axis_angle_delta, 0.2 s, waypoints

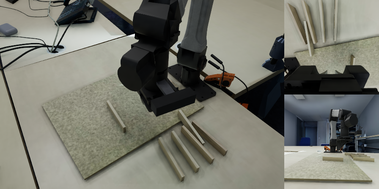R 204 62 69, -3 0 -100, 99 -10 -2, 27. Camera 428 440 496, -35 -64 -68, -87 49 -1

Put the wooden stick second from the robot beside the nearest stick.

position: -2.6 2.9 1.8; rotation: -0.97 -0.14 -0.20 1.9; gripper: 2.9
